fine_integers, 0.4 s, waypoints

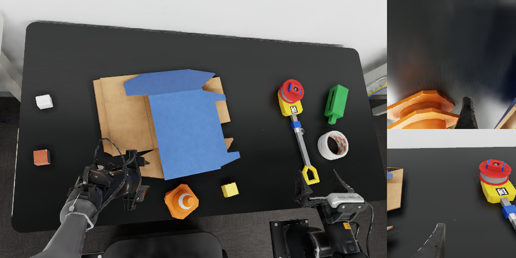R 169 -315 184, 93 -6 -35, -8 -100 -4, 100. L 225 125 70, 16 -55 -82, 97 -8 24, 57. Camera 163 197 850, 22 -27 -94, -12 -96 25
16901,-31452,18439,25653,-1347,17833,9980,22464,12459,6997,19525,16679,-3353,5748

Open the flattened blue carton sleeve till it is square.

16901,-31452,18440,25652,-1346,17833,9980,22317,12098,6950,19447,16680,-3598,5710
